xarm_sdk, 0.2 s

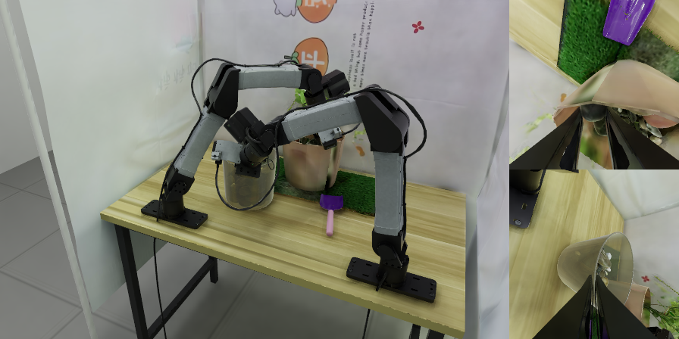R 105 136 154, 53 55 -65, 68 18 71, 7. L 355 -44 160, 33 -23 -92, -48 79 -37, 34. Camera -784 -325 676, 80 38 -47, 43 -90 0
right.set_servo_cartesian([105.4, 135.7, 153.9, 132.6, -16.2, 121.7])
right.set_gripper_position(56)
left.set_servo_cartesian([354.6, -44.5, 159.6, -158.0, 8.6, -145.3])
left.set_gripper_position(290)

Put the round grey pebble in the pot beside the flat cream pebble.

right.set_servo_cartesian([105.6, 134.8, 151.8, 133.1, -15.0, 122.0])
right.set_gripper_position(11)
left.set_servo_cartesian([359.5, -44.2, 148.9, -158.4, 8.2, -145.2])
left.set_gripper_position(242)
